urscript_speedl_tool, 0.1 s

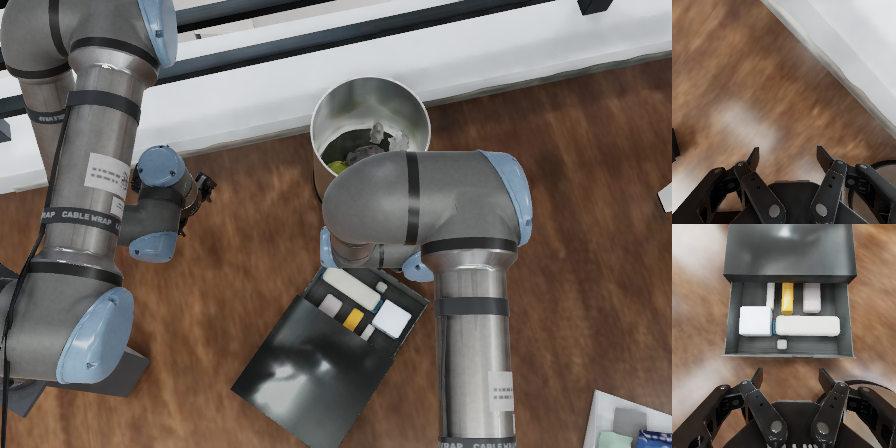R 114 1514 350, -15 97 -21, -83 -1 56, 87. L -301 1470 433, 1 100 0, 57 0 82, 88. Camera 1597, 0 96 27, 100 0 0

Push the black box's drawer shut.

speedl(in_tool([-0.012, 0.002, 0.048, 0.00, 0.00, 0.00]), a=5) # right
rq_move(1) # right
speedl(in_tool([0.000, 0.000, 0.000, 0.00, 0.00, 0.00]), a=5) # left
rq_move(0) # left
